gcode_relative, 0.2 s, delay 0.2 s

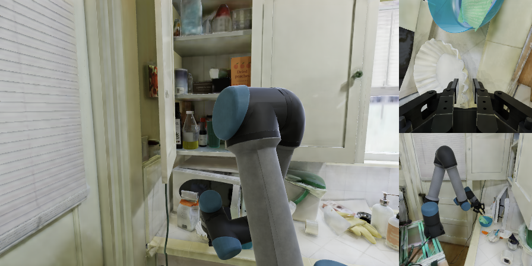R 480 -12 43, 44 -34 -83, -71 43 -56, 22. Camera -137 438 579, 84 -53 -12, -54 -84 0

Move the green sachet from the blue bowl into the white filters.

G91 G1 X-8.8 Y6.5 Z14.4 A-0.2 B0.0 C-0.3 S22.1
